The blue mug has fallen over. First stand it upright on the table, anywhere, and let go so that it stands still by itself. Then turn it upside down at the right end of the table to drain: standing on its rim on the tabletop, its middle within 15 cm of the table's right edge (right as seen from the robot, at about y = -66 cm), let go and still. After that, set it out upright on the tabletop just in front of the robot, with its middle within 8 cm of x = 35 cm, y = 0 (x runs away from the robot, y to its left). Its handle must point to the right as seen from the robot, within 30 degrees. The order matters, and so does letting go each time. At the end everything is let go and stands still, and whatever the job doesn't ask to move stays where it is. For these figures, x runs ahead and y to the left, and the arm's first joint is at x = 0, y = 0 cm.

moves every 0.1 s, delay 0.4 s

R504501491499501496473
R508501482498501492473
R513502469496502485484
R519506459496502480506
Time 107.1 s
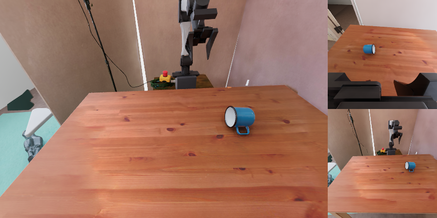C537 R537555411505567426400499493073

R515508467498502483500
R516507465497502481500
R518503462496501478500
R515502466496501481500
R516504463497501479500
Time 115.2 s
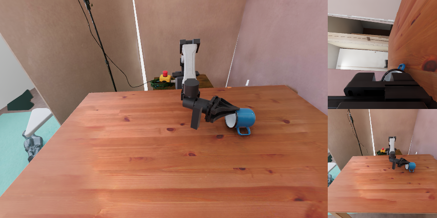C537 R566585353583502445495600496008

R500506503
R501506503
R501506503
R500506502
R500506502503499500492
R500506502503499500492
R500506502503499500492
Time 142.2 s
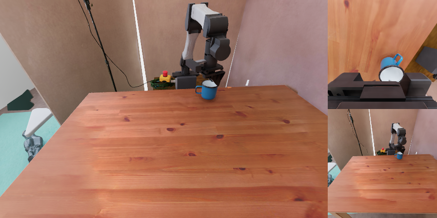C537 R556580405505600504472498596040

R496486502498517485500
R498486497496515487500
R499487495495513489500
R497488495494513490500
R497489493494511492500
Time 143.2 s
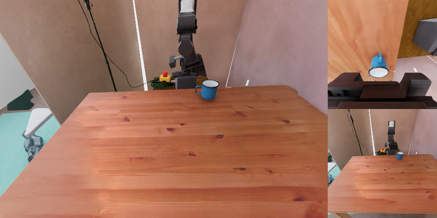C537 R547574415534594502511494599040

R499492492494506495500
R499493492495505497500
R500493490495504498500
R499493490495503498500
R499493490495503498500
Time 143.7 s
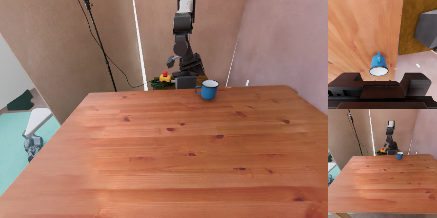C537 R545573416539592499518493598040

R499493490495503498500
R499494492495503499500
R499495494496502500500
R500497497
R500500499
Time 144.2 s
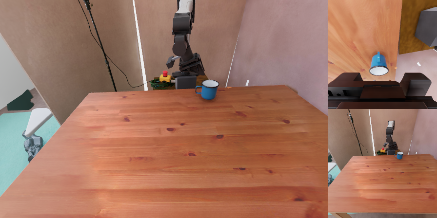C537 R545572415540591497520495598040

hold
hold
hold
hold
hold
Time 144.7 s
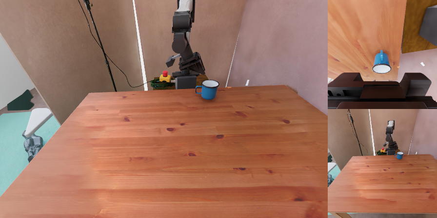C537 R545571413540591493521498598040

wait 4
R497510501501499497510
R493519501500499494510
R489532500499498489506
R487540497497497486500
R491533495496496489500
R493531494494496489500
R495526493492495490500
R494528494493496489500
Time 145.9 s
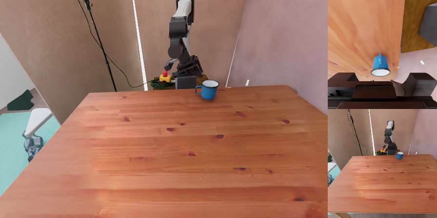C537 R542580416549587495523493597050

R496522495494496492500
R499519495495497494500
R502515495495497495500
R502517496496497496500
R502517497497498496500
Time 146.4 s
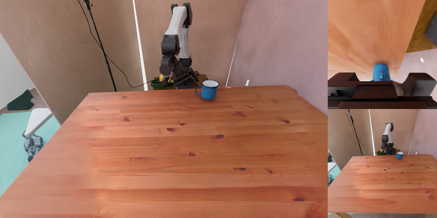C537 R539589415559581492521494597050

R502515497498498497500
R503513497498498498500
R504513497
R504512498
R505512498
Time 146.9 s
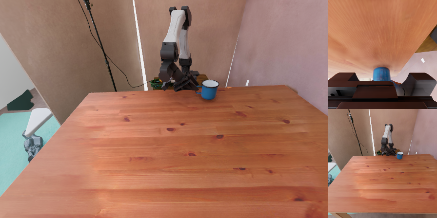C537 R540593414561578490520496598050

R506511498
R505510498
R505509499
R505507499
R505507499
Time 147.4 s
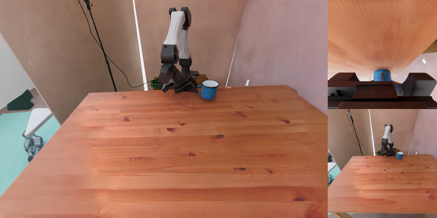C537 R540595414561578489520498598050

R505507499
R505507500
R504505500
R502502499
R500501499
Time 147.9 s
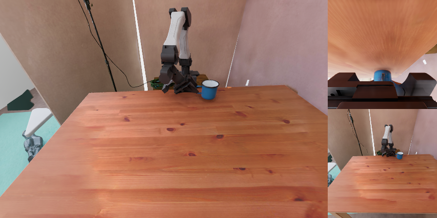C537 R541596414562578489520498598050

hold
hold
hold
hold
R500499499499500500460
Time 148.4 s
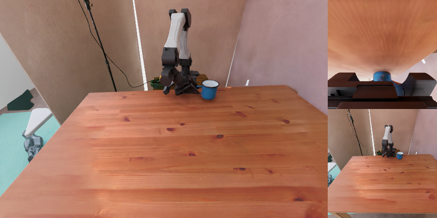C537 R542597414563577491519497598050

R500499499499500500460
R500499499500500500464
R500499500500500500485
R500499501500500500493
R500499501500500500493
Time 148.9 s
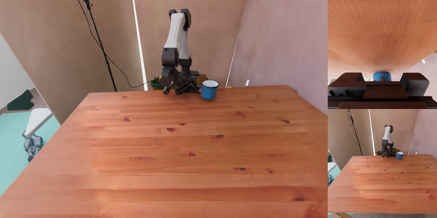C537 R542597414563577490519497598011

R500499501500500500493
R500499501
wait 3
R498492499
R496485498498500501493
R489475491494499504493
R482466485489498507493
R473459478483496511493
R465457477480496513493
R460459478480495515493
R460462480481495516493
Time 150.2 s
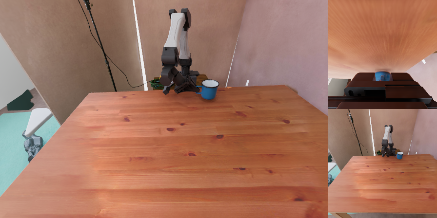C537 R540594410561579487518503598008

R469469487485496513493
R469473488486496514493
R467474488486496515493
R469475488487496514493
R464476485485496515493
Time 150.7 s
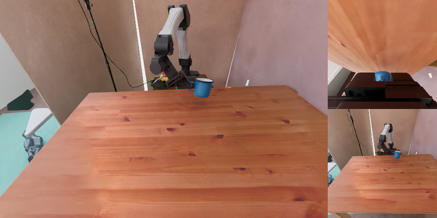C537 R526584400549582471511528595008

R461480484485496516493
R465484486487497515493
R460487482486498517493
R456490480486498518493
R459491481487498517493
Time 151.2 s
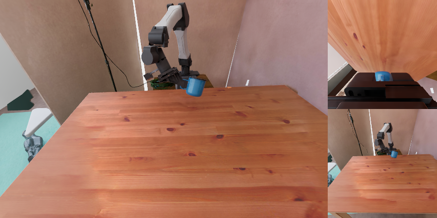C537 R517578396539583461502541591008

R453491479486498518493
R451491479486498520493
R455492480488498518493
R451491480487499520493
R448490480487499521493
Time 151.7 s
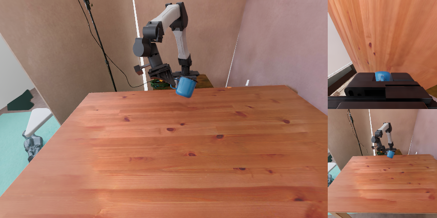C537 R503575390526582449491554584008

R452491482488499520493
R448490481488500521493
R446490482488500522493
R449489482489500521493
R445489484488501522493
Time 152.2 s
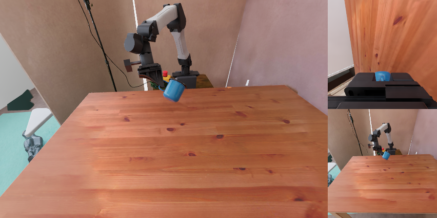C537 R490575386513580441479560577007

R442488484488501523493
R446488485489501522493
R442487486490502524493
R441486487490502525493
R444484488490502524493
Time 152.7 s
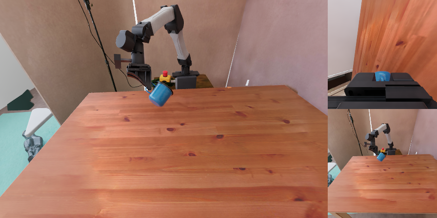C537 R474575382498574432465563570007

R441482490490503525493
R438481491490504525493
R442480491491504524493
R439478493491504525493
R438477495491504527493
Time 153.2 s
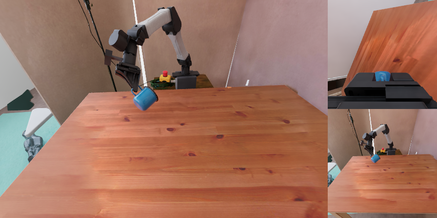C537 R459575379483567427452559565007

R442476495491504525493
R439475498492505526493
R438475500492506527493
R442475500493506526493
R440474503493507527493
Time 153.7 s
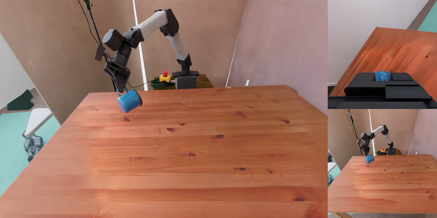C537 R444574379469558424442552563007

R439474505493508528493
R444475505494507526493
R442477509494508526493
R441479512495509527493
R446480512495508525493
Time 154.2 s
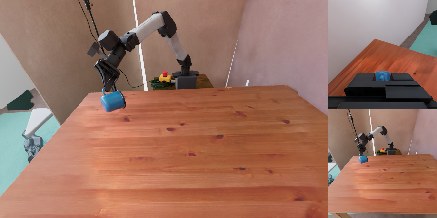C537 R428572380456546423433541563007

R445482516496510526493
R445483518496510527493
R453485517496510524493
R456490519497510522493
R461492519498509520493
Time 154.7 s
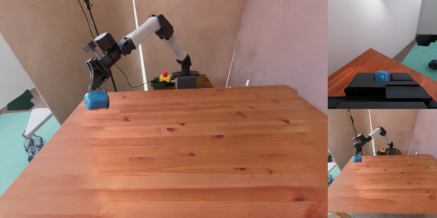C537 R412571383442532425429527565007

R463491518498509520493
R470490516498508517493
R473489515497508515493
R476488514497507514493
R477488514497507513493
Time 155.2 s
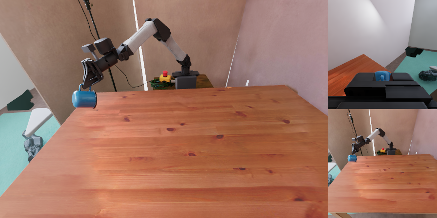C537 R400571388433519428430513570007

R478490514497507512493
R479491514498507511493
R480492514498507511493
R481493514498507511493
R482492514498507510493
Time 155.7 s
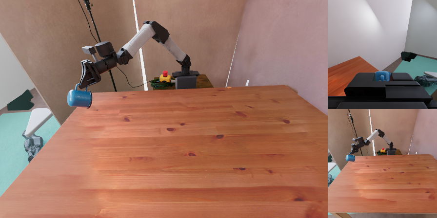C537 R395571390429512430431507572007

R484492513498506509493
R485491512498506508493
R487490511498505507493
R488490510498505506493
R488491510498505506493
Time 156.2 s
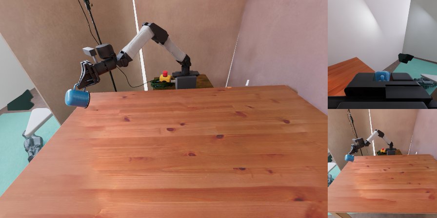C537 R392572392427508432432504573007

R488491510498505506493
R489491509498504505493
R492493506498503504493
R496495502499502502493
R500497499
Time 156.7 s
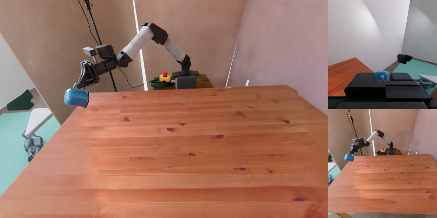C537 R391572393426506433433502574007

R502499497
R502499497
R503499496
R502499497
R502500498
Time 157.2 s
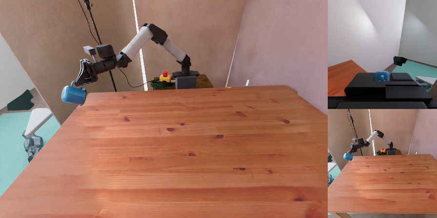C537 R388570395423503436436501577007

hold
R502504500
R504509502
R506517504
R508523506
R510522507
R510519508
R514514510498499503493
R517513513
R523518516
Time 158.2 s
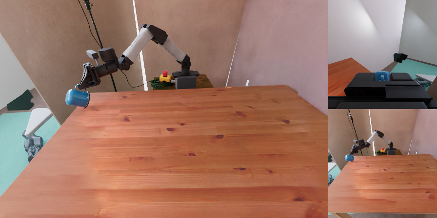C537 R391579397423505436436501577007

R526523519502499496493
R526530521504499494493
R524535521504499493493
R517533516505499492493
R515536515506499491493
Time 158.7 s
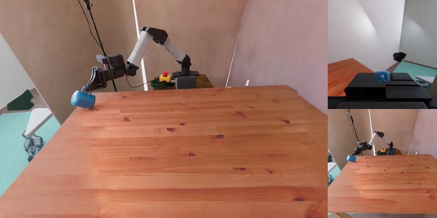C537 R396580401423495436436500577007

R514540514507499489493
R514543515507499489493
R512542513507499488493
R511543512508499488493
R510544511508499487493
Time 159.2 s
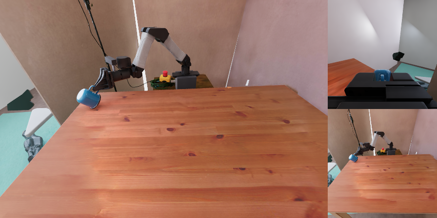C537 R402583405423490437436499577007

R510545511508499487493
R510546511508499487493
R509547510508499487493
R509547510508499486493
R509547509508499486493
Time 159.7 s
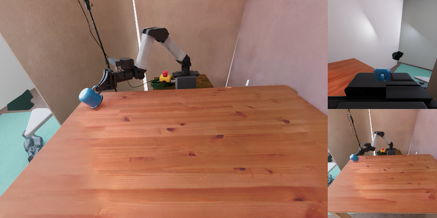C537 R404584407423488437437499577007

R508546509509499486493
R507545508509499486493
R507544508509499486493
R507544508509499486493
R507544508509499486493
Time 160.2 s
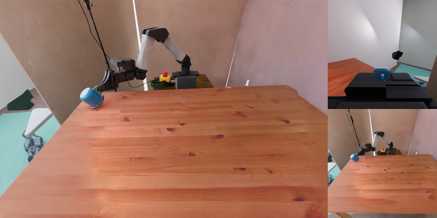C537 R405585408423488437437499577007

R506543507508499486493
R505540505508499487493
R504536503507499488493
R504532501507499489493
R503529501506499490493
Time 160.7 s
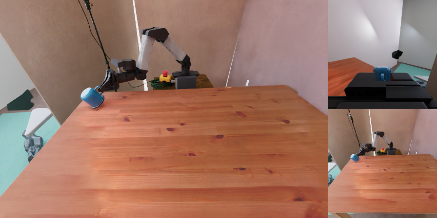C537 R405587409423489437436499577007

R503526500505500491493
R503521500504500493493
R503517500503500494493
R502512499502500496493
hold
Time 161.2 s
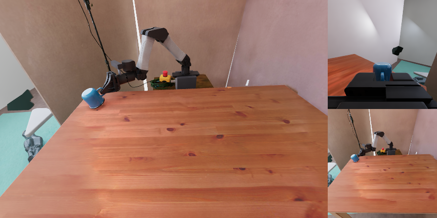C537 R406592410423496436436500577007

R499492498
R499491498
R499491498
R499491498
R499491498
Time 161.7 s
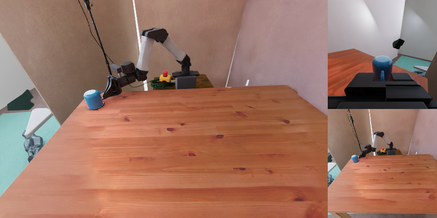C537 R407598411423504436436501577007

R498491499
R498492499
R498491499
R498492499
R497484499497500505540
R497476498495500508540
R497477498495500508537
R497477498495500508516
R504478504496500507500
R510480508496500506500
R509478508496500506500
R507467506495500508500
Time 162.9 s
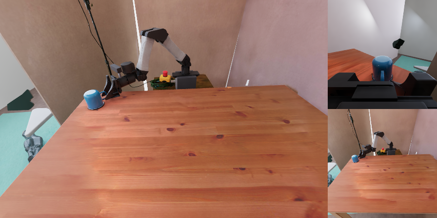C537 R407598411423504436436501577051

R504457505494500510500
R505457507494500510500
R503458506494500510500
R500458504494500510500
R499458504494500510500
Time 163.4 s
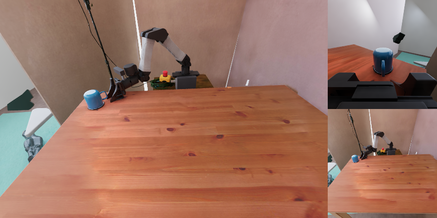C537 R413605414424511436436502577051

R499459505494500510500
R500459505494500510500
R499459505494500510500
R496459503494500511500
R494459501493500511500
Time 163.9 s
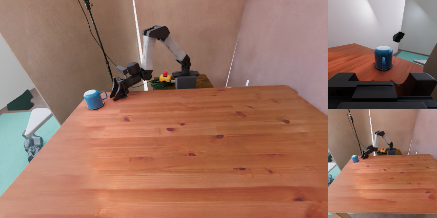C537 R416605417424512436436502577051

R493459500493500511500
R493459500493500511500
R493459500493500511500
R493461499494500511500
R495467498495499509500
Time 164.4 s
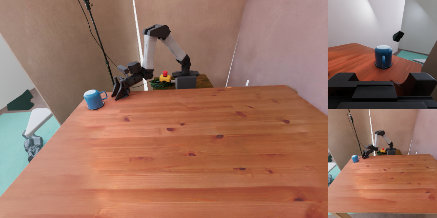C537 R417605418424513437436502577051

R498480497496499506500
R500492498498499503500
hold
R500504500
R500505500
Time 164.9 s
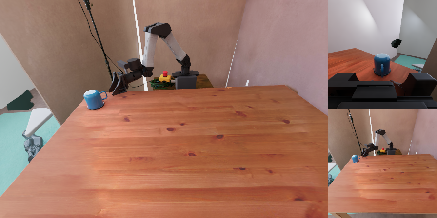C537 R415594418423503436436501577051

R500506500
R500506500
R500506501
R500505501
R500505501
R500505500
R500505500
R495509496501499499500
R490514493501497499500
R486515489501496499500
R484513488501497499500
R486508488501497500500
R490507490
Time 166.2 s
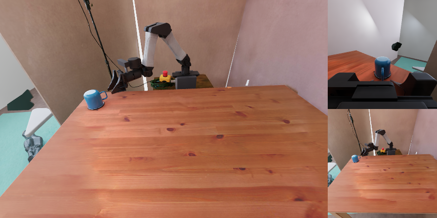C537 R414595417424501435435501576051

R493509492502498498500
R493511493502499497500
R492511492502499497500
R492511492502499497500
R493511492502499497500
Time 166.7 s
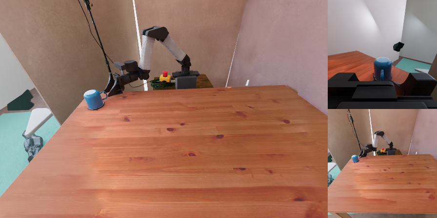C537 R410595413426499433433501574051

R494512493502500497500
R496511494502500497500
R497511495502500496500
R498511496502500497500
R498510496502500497500
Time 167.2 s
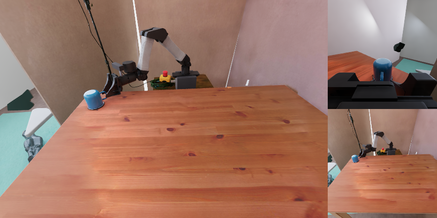C537 R408596412426498433433501574051

R499510496502500497500
R498509496502500497500
R499508496502500497500
R500507498
R500504499
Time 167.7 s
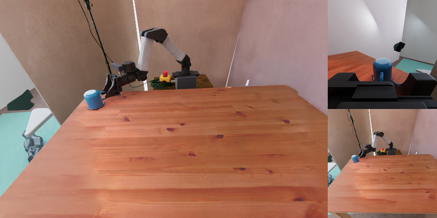C537 R407596411426499433433501574051

R500502500
hold
hold
R499498500
hold
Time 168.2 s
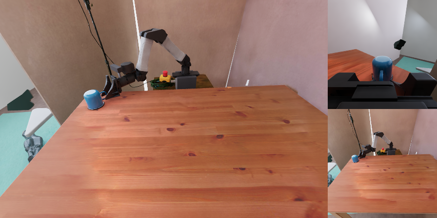C537 R407599411426503433433502574051

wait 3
R500499500500500501460
R500499500500500501460
R500499500500500501464
R500499500500500501485
R500500500500500500493
R501499500500500500493
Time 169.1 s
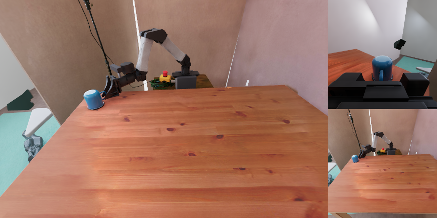C537 R407599411426502433433501574015

R501499500500500500493
R500499500
R501500500
R501500500
hold
R502493498
R503485496500499498493
R509476488500496494493
R515467480500494489493
R526460470500491483493
R533454463499490480493
R537453463498489479493
